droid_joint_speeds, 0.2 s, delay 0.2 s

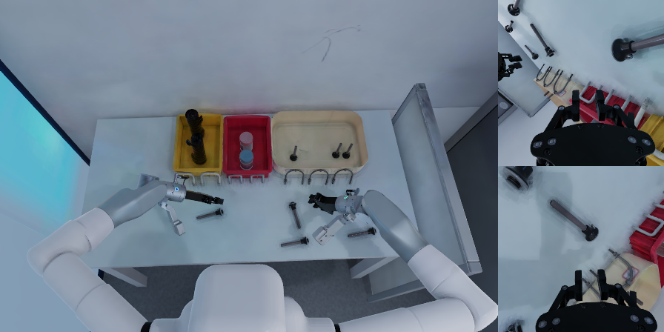R joints 66 75 -83 -106 -21 -26 38, 430 -230 97, 33 47 -82, 40 72 57, 19. L joints -86 52 111 -85 71 -38 28, 438 100 91, 6 -79 -61, 45 57 -69, 19. Camera 10 -15 1262, 43 1 -90, 1 -100 0

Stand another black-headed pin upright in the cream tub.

[0.00, -0.04, -0.01, -0.29, -0.38, -0.06, 0.25, 0.72, -0.08, 0.16, -0.06, -0.18, 0.82, -0.04, 0.25, 0.72]
